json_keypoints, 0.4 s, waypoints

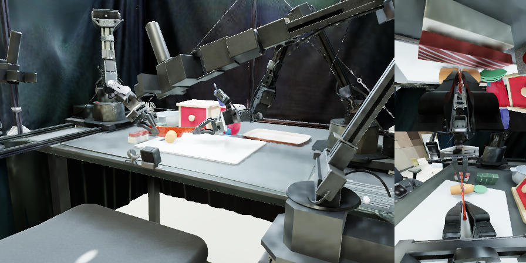R -51 19 44, -41 87 -27, 91 41 -3, 4. L -107 142 38, 31 -67 -67, 90 43 -1, 3. Camera -985 -524 287, 85 48 -22, 50 -87 0
{"right": {"points": [-2.0, -86.2, 75.8, -61.9, 13.6, 44.2, -39.9, 23.6, 43.5]}, "left": {"points": [-143.9, 222.3, 118.8, -96.1, 147.0, 37.8, -117.0, 137.1, 37.9]}}

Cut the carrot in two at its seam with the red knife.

{"right": {"points": [-2.7, -84.1, 71.8, -60.7, 16.6, 40.3, -42.6, 24.9, 39.7]}, "left": {"points": [-143.2, 224.1, 114.6, -97.1, 148.0, 33.4, -115.2, 139.5, 33.5]}}
